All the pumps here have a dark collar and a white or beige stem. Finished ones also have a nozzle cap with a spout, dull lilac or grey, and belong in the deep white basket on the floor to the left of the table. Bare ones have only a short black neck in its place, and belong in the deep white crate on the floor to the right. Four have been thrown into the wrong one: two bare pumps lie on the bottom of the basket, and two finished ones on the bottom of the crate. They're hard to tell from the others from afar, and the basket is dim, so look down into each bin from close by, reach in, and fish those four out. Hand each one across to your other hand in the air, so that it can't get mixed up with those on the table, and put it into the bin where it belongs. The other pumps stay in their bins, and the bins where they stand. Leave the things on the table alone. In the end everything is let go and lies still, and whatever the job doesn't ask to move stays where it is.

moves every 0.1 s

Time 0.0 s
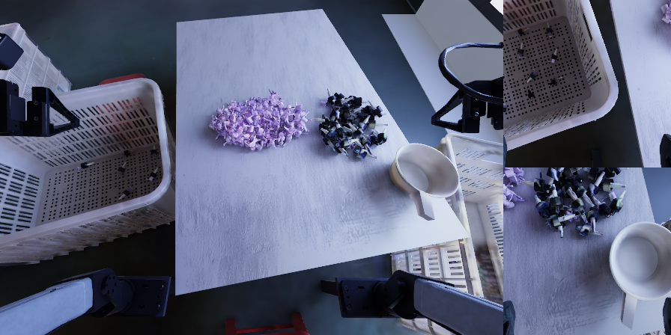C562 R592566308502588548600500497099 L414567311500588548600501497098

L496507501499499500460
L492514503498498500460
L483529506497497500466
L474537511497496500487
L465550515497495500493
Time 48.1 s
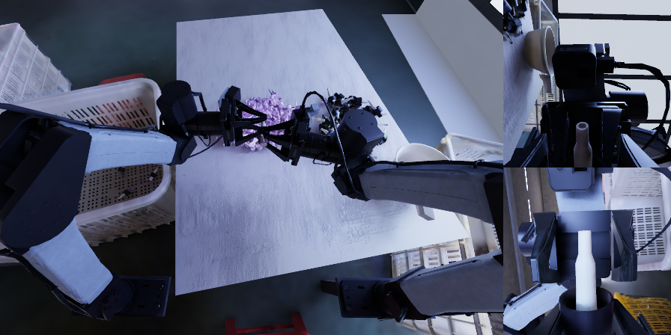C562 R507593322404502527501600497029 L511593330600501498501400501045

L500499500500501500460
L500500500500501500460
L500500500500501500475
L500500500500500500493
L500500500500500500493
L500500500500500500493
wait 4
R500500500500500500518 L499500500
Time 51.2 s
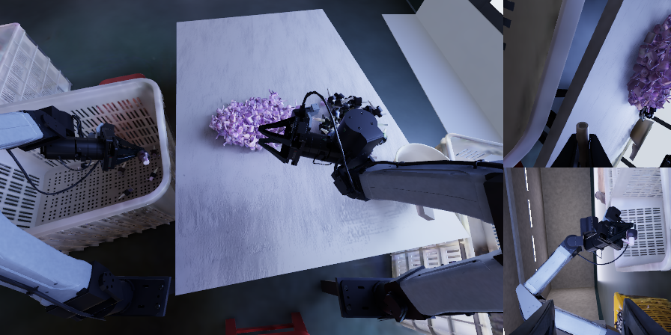C562 R507593322404502528501600498046 L418630335570564533545426550008

L438555480483498512493
L440557480483498512493
L441559479483498512493
L443560479482497512493
L444562479482497512493
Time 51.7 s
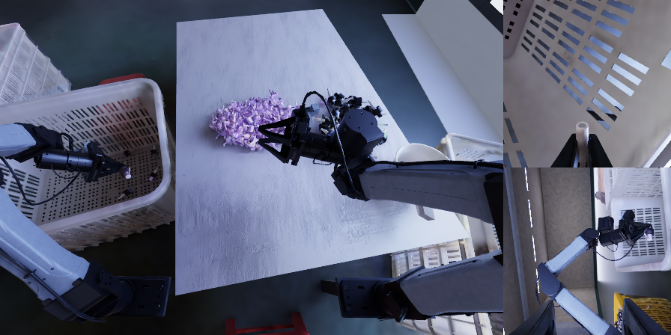C562 R507593322404502528501600498046 L391654333554580525552444564008

L445564480483496513493
L446566479483496513493
L448567479484495514493
L449568479484494514493
L452571477484492514493
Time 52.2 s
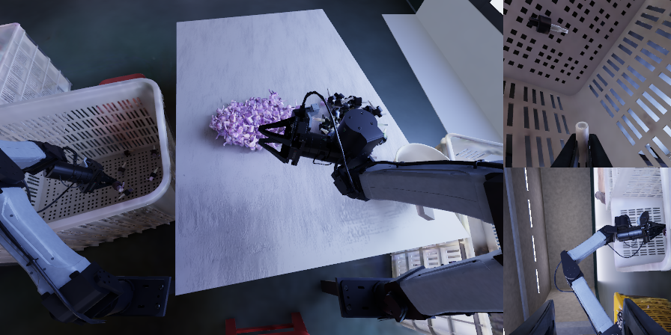C562 R507593322404502528501600498046 L371679331538591516557463574008

L454572475485490514493
L458575472486489513493
L461576470486488513493
L465578470488487514493
L469579471489486514493
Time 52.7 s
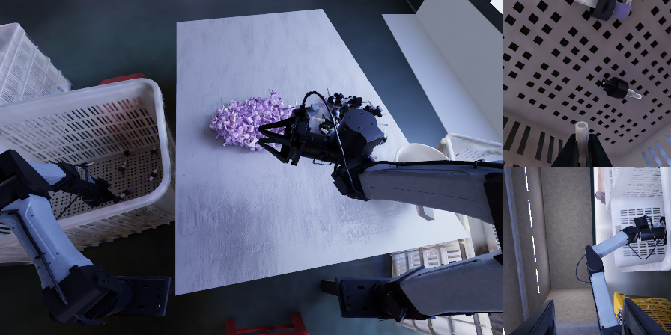C562 R507593322404502528501600498046 L352713326516598508552485584008

L478574474491486513493
L483569478494486513493
L490554482495488511493
L492542487497489509493
L494527491498492507493
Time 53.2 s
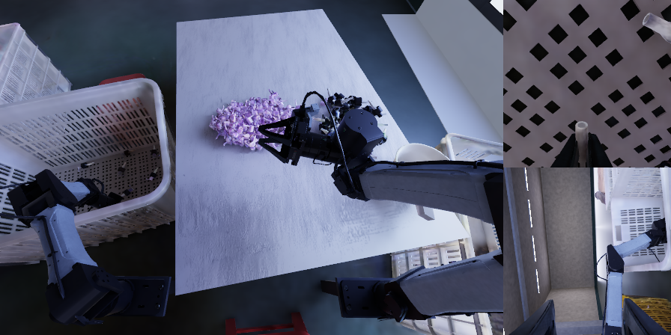C562 R507593322404502528501600498046 L347737321500600506542495591008

L496518493498494505493
L500510492497496502493
L502506490497497500493
L505504488496497499493
L507504487495498498493
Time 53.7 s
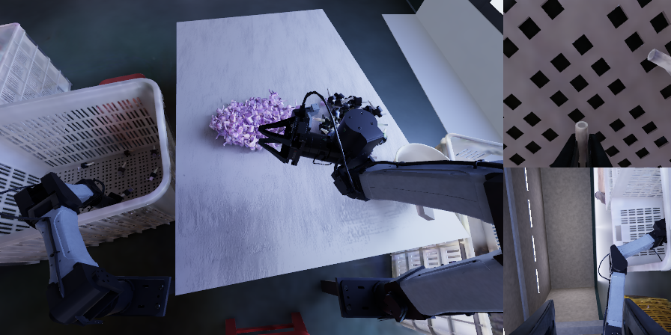C562 R507593322404502528501600498046 L344740323494599509539494592008

L509505486495498497493
L510505485494498497493
L510505486495499496493
L510504487495499497493
L509504489496500497493
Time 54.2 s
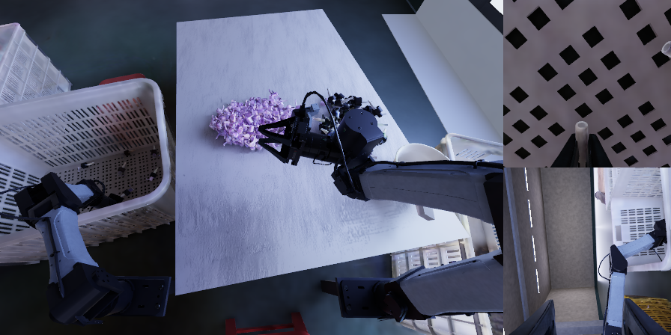C562 R507593322404502528501600498046 L346740320495600505538497593008

L507503493498500498493
L502501498
hold
L499500502
L499500502
L499500502
L499500502
L499500502
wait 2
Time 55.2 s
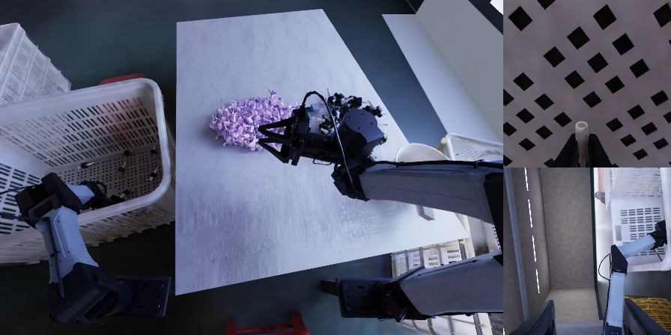C562 R507593322404502528501600498046 L347741319496600503537498593008

hold
hold
hold
L500499501500500500539
L499498502500500500539
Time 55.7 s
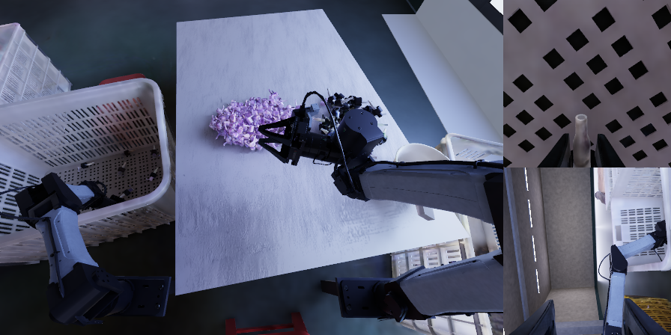C562 R507593322404502528501600498046 L347741319496600504537498593031

L495491505500500500528
L491485509
L489472511500498500500
L487460514501496500500
L493449515501488500500
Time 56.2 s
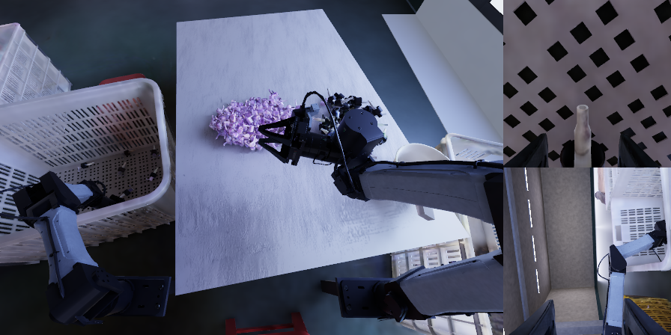C562 R507593322404502528501600498046 L347739318498600502537499593046

L496440518502482501500
L502443523503474501500
L511451527503469501500
L521466528503466501500
L529475525502463500500
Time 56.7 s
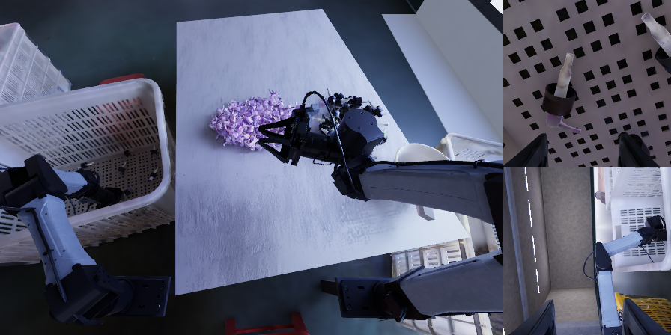C562 R507593322404502528501600498046 L354725323499600501506499600046

L532483525502462500500
L532487528503460500500
L528491532504462501500
L525495535504464502500
L516499530504472502500
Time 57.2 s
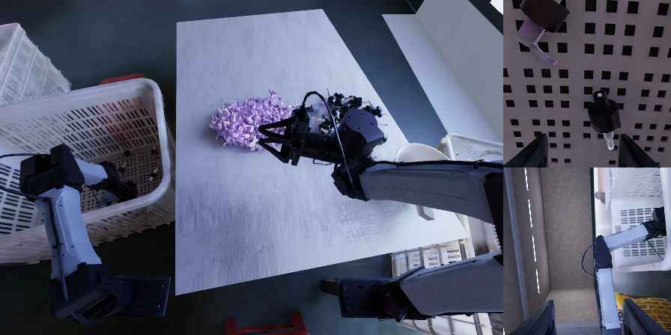C562 R507593322404502528501600498046 L369725330500600500467500594046

L510505523503478501500
L503506511502486500500
L503506501499491499500
L502502497498495499500
L500499499499497499500
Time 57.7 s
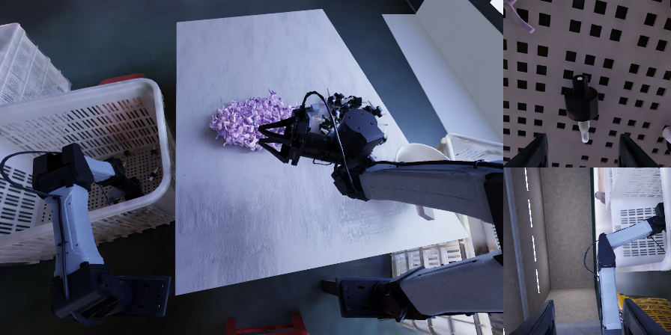C562 R507593322404502528501600498046 L372727335499600503455497589046

L500498499
L500498499
L500498499
L500498500
hold
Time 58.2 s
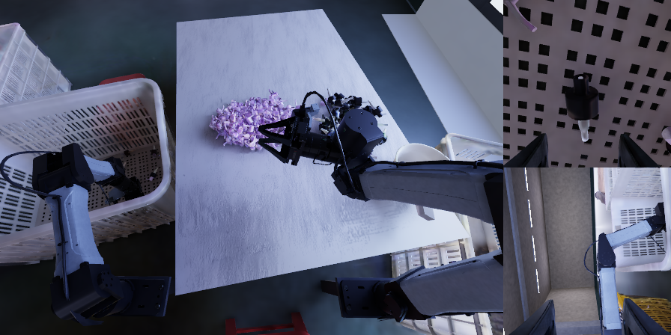C562 R507593322404502528501600498046 L372727335499600503454497589046

hold
hold
hold
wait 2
L501506501500498501500
L503513502500495501500
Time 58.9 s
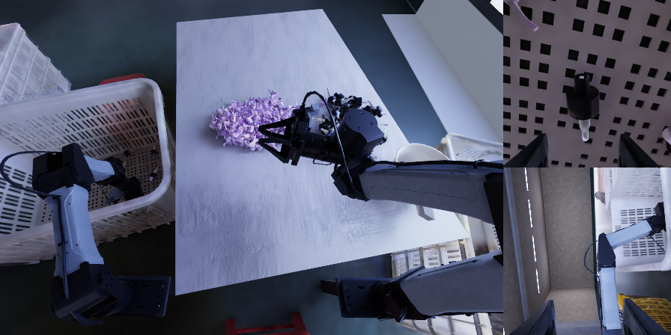C562 R507593322404502528501600498046 L372727335499600503452497588046

L504526502500495501500
L505537498499496500500
L506539494498497500500
L506533493
L505522495
